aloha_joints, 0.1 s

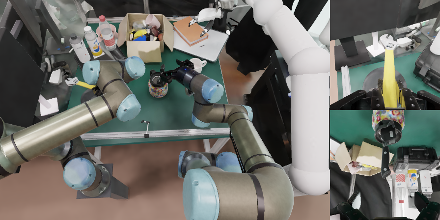R joints 82 -111 145 -182 -56 -21, 445 -79 325, 77 47 -44, -53 85 -3, 88. L joints 32 -107 114 -66 -57 43, 363 252 298, 25 66 -71, 94 -35 1, 24. Camera -159 -33 1054, 46 -2 -89, -5 -100 0
[0.553, -1.862, 1.982, -1.148, -0.986, 0.745, 0.28, 1.431, -1.944, 2.533, -3.178, -0.979, -0.361, 1.00]

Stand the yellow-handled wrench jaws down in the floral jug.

[0.553, -1.870, 1.893, -1.051, -0.986, 0.745, 0.00, 1.431, -1.944, 2.533, -3.178, -0.979, -0.361, 1.00]
